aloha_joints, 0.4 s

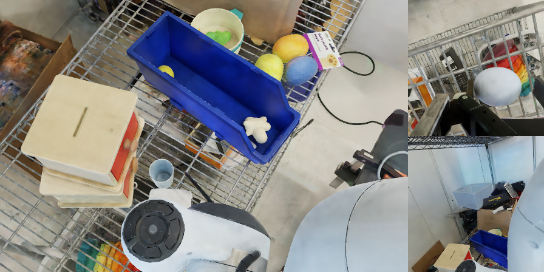R joints 30 43 -5 -112 5 154 35, 544 255 32, 0 -1 -100, 22 98 -1, 72. Camera 453 290 823, 23 -32 -92, -81 -58 0
[0.524, 0.752, -0.081, -1.951, 0.083, 2.695, 0.611, 0.82]

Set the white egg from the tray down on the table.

[0.440, 0.660, -0.029, -1.986, 0.205, 2.631, 0.627, 0.81]
